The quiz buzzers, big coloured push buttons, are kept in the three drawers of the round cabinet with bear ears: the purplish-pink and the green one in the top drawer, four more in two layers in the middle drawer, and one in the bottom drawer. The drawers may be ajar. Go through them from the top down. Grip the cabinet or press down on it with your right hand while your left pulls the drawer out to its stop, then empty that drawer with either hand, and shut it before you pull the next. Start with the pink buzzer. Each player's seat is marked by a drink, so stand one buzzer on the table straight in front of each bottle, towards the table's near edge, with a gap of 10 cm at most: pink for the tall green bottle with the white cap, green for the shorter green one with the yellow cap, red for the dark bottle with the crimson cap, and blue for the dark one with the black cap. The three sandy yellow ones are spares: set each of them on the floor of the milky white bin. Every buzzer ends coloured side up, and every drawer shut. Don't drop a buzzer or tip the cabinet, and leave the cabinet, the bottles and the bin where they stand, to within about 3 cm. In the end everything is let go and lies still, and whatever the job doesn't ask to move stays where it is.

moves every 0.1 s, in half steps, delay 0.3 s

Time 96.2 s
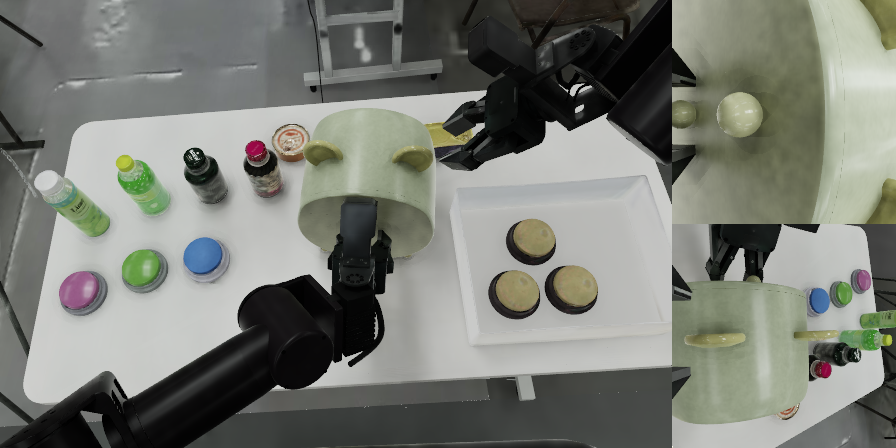C565 R527655352436577508512500599047e597591271 L499697337509565576599500489042e427638247

R498494502 L498496502
R498494502 L498498502
R498494502 L498498502
R498494502 L498498502
R498494502 L498498502
R498494502 L498498502
R498496502 L498498502
L498498502
L498498502
hold
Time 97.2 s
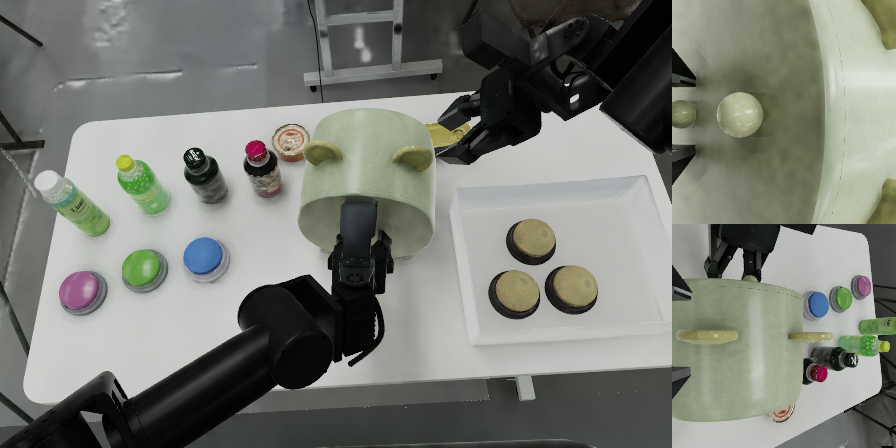C565 R526654353436577507511500599047e595591273 L499697337509565576599500489042e426639247

L497498480
L493500456
L495526428
L496550412
L498556424
L498550444
L500530472
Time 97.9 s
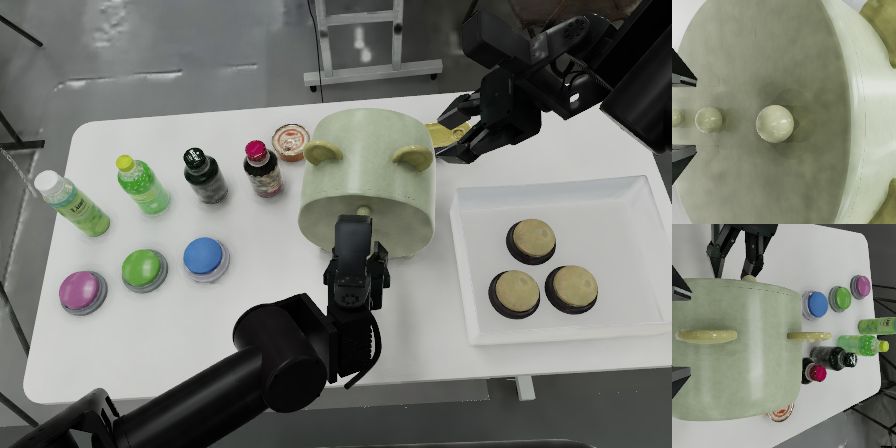C565 R526654353436577508511500599047e595591273 L497699328508563577599500490042e423640242

L501518484
L503506492
L504504494
L504504494
L504504494
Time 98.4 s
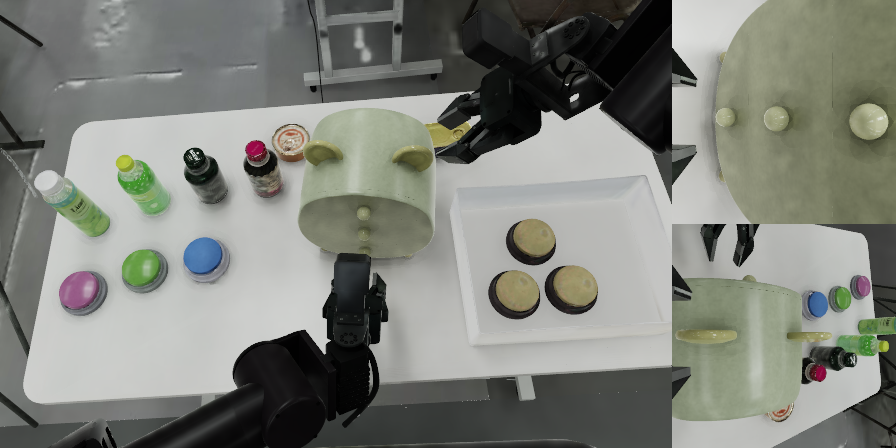C565 R526654353436577508511500599047e594591273 L497705321508564577599500489042e423642238

L503506492
L503506492
L504504494
L502504494
L502504496
L502504496
L502504494
R488514503 L505520514
R476528506 L508536531
R468540502 L510544549
R468546500 L508546558
R472542500 L505538546
R476538500 L504528534
R482532499 L506522524
R484530497 L504520524
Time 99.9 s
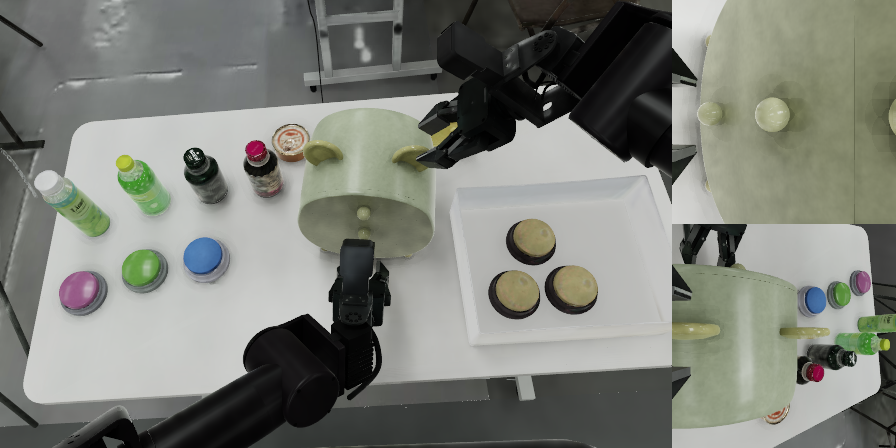C565 R519660355436576508511499599047e589594275 L498714331509564576599500489042e431642242

R492520499498500498460 L503512514500500500466
R498512498498500498460 L500504504500500502466
R502506498500500498466 L502502498500502500477
R504506498500500498485 L502502498498502500488
R504506498500500500488 L502502498498500500488
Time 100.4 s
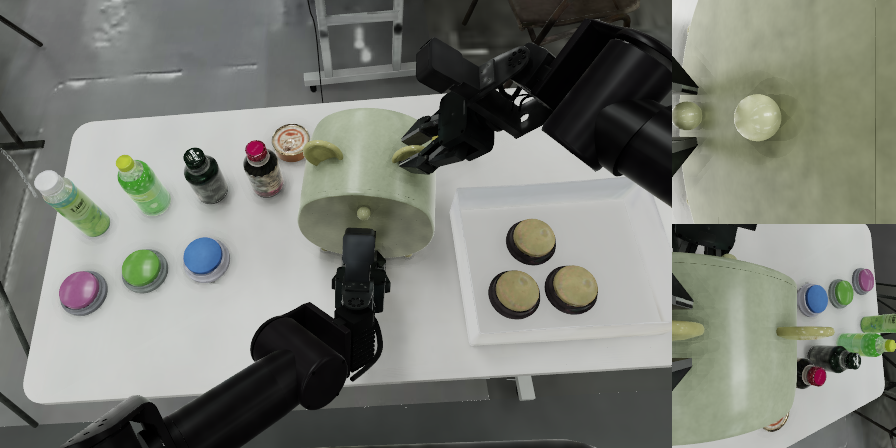C565 R515666355436576508511500599016e584597277 L499718337508564576599500489020e437641245

R504506498500500500488 L502502498500500500488
R504506498500500500488 L502502498
R504506498 L502502498
R504506498 L502502498
R504506498 L502502498
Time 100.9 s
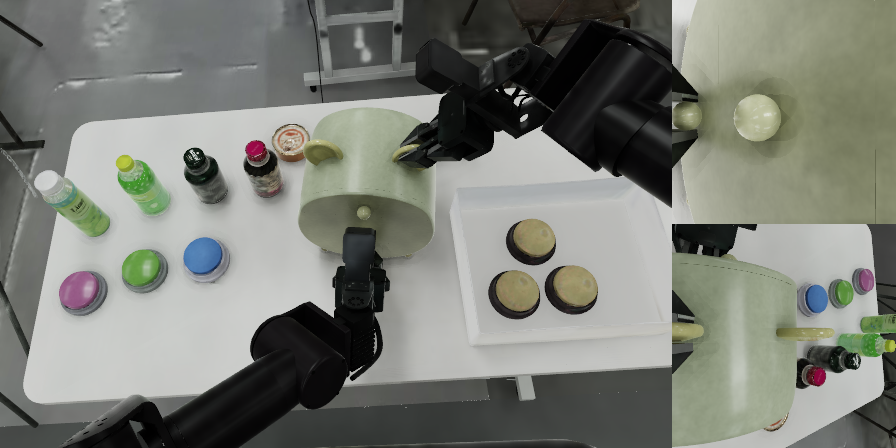C565 R515665356436576508511499599014e584597277 L499718337509564576599500489020e436641244

R504506498 L502502498
R502506498 L502502498
R502504498
R502504498
R502504498
R502504498
R502504498
R502504498
R502504498
R502504498
R502504498
R502504498
R500502500 L498502476
R500500500 L496500452
L493502432
L492502424
L492502422
L492502420
L493502428
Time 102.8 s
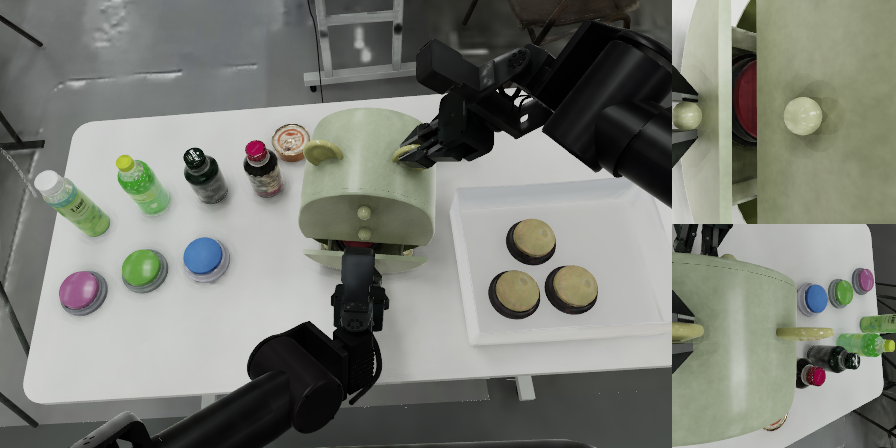C565 R515666355436576508511499599014e585597276 L498718325508564577599500489020e431643239

L493502436
L494502452
L497502462
L499502480498500500520
L499502490498500500520
